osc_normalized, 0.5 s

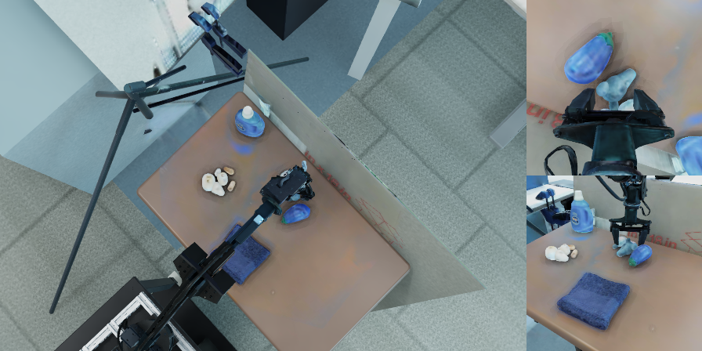R 458 25 35, 2 0 -100, -43 90 -1, 50. Camera 290 -56 1185, 12 13 -98, 72 -69 0

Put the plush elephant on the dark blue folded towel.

[0.005, 0.003, -0.049, 0.005, -0.001, 0.003, 0.66]
